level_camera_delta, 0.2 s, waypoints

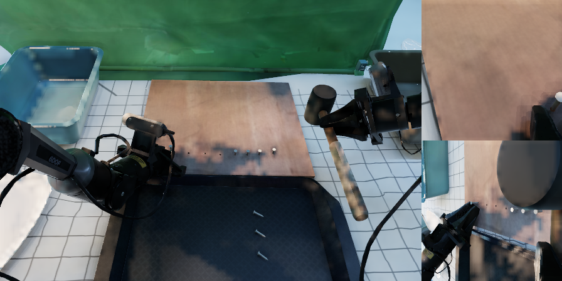R 244 407 418, -79 54 28, 57 82 1, 19. L -84 508 425, 30 55 78, 93 1 -36, 16. Camera 531, 2 74 67, 100 -3 0

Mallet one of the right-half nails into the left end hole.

R500500500500500500481 L500487499503499499499
